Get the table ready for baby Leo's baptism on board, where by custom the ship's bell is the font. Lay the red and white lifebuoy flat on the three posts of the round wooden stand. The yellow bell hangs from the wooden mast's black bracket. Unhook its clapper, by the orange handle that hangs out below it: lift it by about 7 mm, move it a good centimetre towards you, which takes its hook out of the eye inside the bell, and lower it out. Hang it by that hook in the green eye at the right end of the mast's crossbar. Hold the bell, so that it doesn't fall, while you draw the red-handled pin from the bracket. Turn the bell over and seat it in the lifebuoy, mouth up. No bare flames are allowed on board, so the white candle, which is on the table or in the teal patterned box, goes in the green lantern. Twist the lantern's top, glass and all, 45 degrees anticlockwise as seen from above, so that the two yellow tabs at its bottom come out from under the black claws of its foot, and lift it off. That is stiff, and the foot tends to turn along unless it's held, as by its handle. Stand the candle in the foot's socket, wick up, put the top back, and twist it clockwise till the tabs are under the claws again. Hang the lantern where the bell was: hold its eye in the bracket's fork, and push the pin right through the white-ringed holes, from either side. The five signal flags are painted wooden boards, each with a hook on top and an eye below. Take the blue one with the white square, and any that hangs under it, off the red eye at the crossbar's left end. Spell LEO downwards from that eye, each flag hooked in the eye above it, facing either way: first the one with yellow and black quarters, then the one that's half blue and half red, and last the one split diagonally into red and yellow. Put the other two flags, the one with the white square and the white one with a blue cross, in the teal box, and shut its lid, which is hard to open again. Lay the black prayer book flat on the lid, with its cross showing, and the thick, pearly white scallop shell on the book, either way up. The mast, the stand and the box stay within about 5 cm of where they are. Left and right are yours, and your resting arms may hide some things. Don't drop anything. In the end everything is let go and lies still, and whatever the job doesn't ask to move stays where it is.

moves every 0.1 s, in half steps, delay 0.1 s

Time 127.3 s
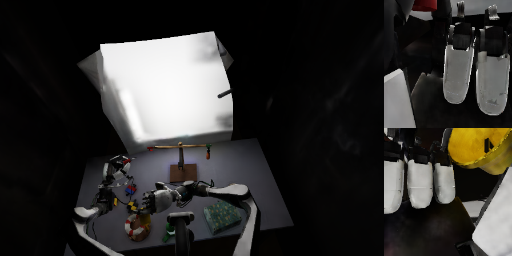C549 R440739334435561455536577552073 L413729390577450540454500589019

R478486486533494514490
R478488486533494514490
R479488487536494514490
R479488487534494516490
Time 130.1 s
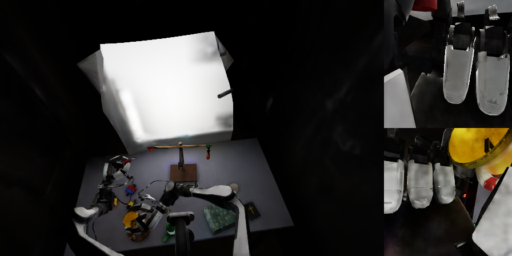C549 R426748325414552504504498600073 L413729390577450540454500589019

hold
hold
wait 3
R501506502500496500490
R501512502501492502490
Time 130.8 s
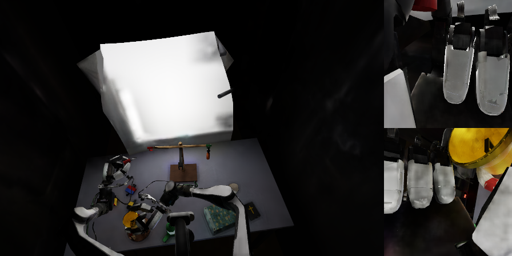C549 R426748325414551504504498600073 L413729390577450540454500589019

R498524501501490502490
R496534498500490500490
R495540496
R497540495
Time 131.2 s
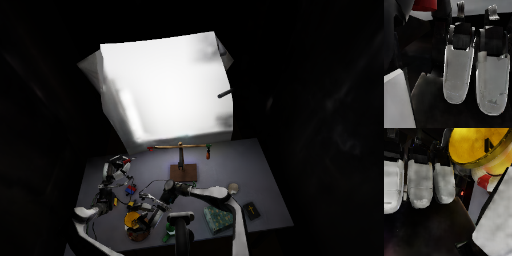C549 R426752326413550499498498600073 L413729390577450540454500589019

R497528495
R498524494
R498520497
R499520498
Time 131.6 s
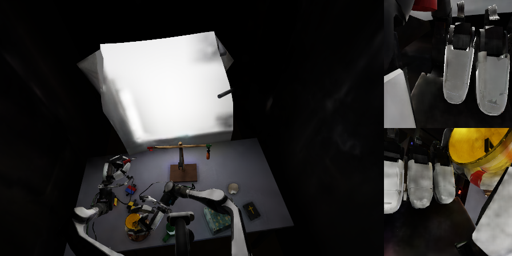C549 R426757325413550499497498600073 L413729390577450540454500589019

R498518497
R499512496
R499512496
R501514497
